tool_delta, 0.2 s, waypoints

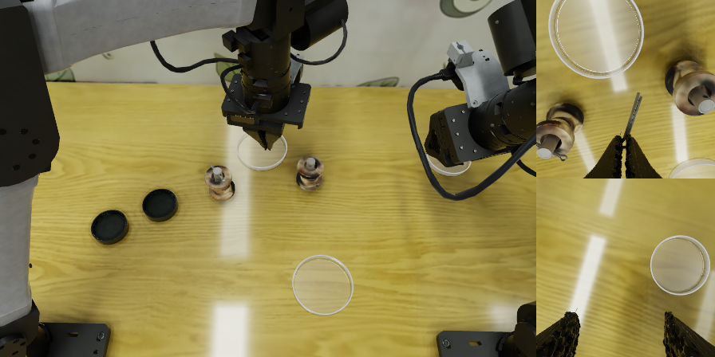R 243 441 338, -12 90 42, 96 0 27, 53. L -1 460 357, 2 100 0, 97 -2 -23, 5. Camera 564, 0 84 54, 100 0 0

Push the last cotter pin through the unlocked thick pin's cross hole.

R499501499500500500501 L458554507502493466495
